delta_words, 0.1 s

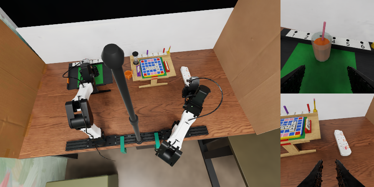R 283 761 471, 1 41 91, 100 -1 -1, 19. L -385 796 639, -30 46 84, 94 0 33, 63. Camera 1011, -2 88 48, 100 2 0

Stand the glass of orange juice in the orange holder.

R right 0 close 1 L left 23 up 13 away 17 tipaway 2 cw 3 tipleft 1 open 1
